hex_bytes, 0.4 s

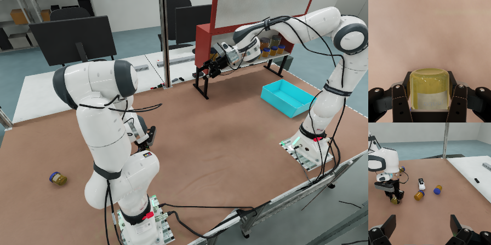R 99 572 1013, -86 47 -20, -22 0 98, 88. L -216 927 708, 19 98 -2, -9 0 -100, 53. Camera 950, 0 69 73, 100 -1 0

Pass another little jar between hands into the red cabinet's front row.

80080080080080080000E8B47A15D581F8586EEDDC
